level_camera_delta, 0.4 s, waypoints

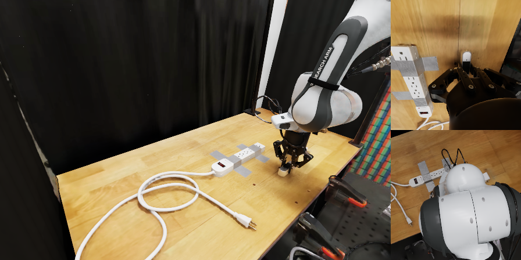R 353 444 579, 0 100 0, 64 0 -77, 27. Camera 460, 1 45 89, 100 -3 0

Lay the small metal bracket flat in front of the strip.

R498503501500499501473
